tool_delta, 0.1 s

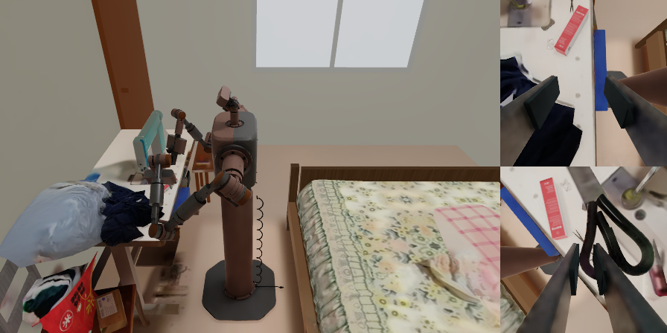R -469 1079 1731, -22 91 -35, -75 7 65, 15. L -451 1061 1456, 1 87 49, 100 0 0, 51. Camera 1930, 0 54 84, 100 0 0

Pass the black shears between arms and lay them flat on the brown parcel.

R548425526503499489485 L500500500500500500499
